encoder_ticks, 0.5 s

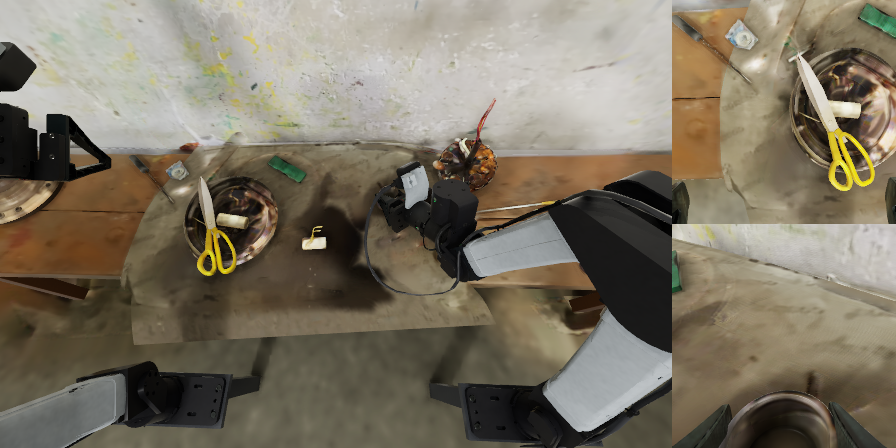R joints 24 114 38 55 -10 -3, 415 -95 43, 77 53 -36, 57 -82 -1, 47. L joints 12 76 98 -83 5 11, 274 357 310, 49 2 -87, 0 -100 -2, 98. Camera 58 1 555, 47 4 -88, 3 -100 -2
2319,3348,2479,2672,1933,2011,47,2189,2910,3165,1102,2107,2179,98

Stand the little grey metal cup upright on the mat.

2324,3380,2468,2745,1942,2019,41,2189,2910,3165,1102,2107,2179,98
